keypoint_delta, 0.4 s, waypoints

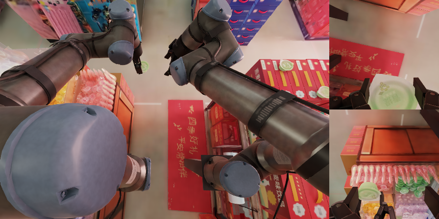R -3 551 395, -50 87 0, -1 0 -100, 87. L -146 623 444, 0 100 1, -23 -1 97, 61. Camera 1017, -2 95 32, 100 2 0

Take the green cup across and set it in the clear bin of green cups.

R500500500500500504500500495 L291620496474499471523499528
